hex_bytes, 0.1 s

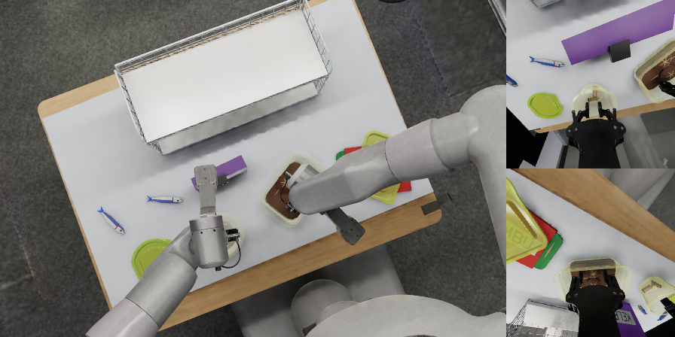R 111 1348 46, 0 100 -1, -63 -1 -78, 47. L -74 1313 -46, 0 100 0, 99 0 17, 21. Camera 1378, 0 100 8, 100 0 0

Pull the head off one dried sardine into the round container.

7FB80578E8008008005967FE7FD753800800800AF1
